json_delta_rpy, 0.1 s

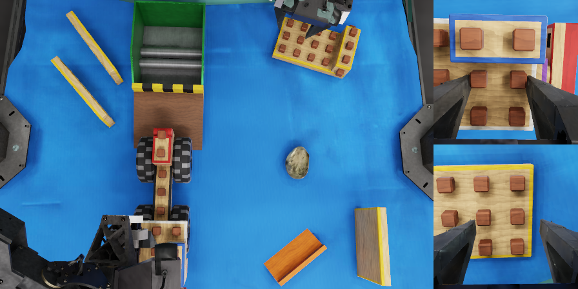R 254 -159 54, -22 11 -97, 29 96 4, 51. L -203 102 125, 2 -37 -93, -100 0 -2, 45. Camera -134 11 681, 21 -2 -98, 1 -100 2

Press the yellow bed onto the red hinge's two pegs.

{"left": {"position": {"x": 0.5, "y": 0.7, "z": -6.2}, "rotation": {"roll": -0.4, "pitch": 0.7, "yaw": -0.1}, "grip": 0.51}}
